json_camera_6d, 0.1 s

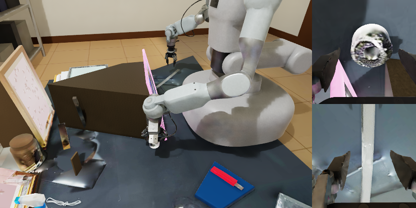R 131 -337 1844, 4 81 59, 87 27 -42, 56. L -6 205 1155, 2 64 77, -100 -4 5, 81. Camera 818, 0 -84 -54
{"right": {"position": [0.131, -0.337, 1.844], "rotation": [0.493, -0.529, 0.691, 0.869, 0.267, -0.416], "gripper": 0.056}, "left": {"position": [-0.006, 0.205, 1.155], "rotation": [-0.064, 0.766, -0.640, -0.998, -0.038, 0.055], "gripper": 0.081}}

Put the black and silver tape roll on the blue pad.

{"right": {"position": [0.130, -0.337, 1.844], "rotation": [0.493, -0.529, 0.691, 0.869, 0.266, -0.417], "gripper": 0.056}, "left": {"position": [-0.006, 0.209, 1.155], "rotation": [-0.064, 0.764, -0.642, -0.998, -0.038, 0.054], "gripper": 0.042}}
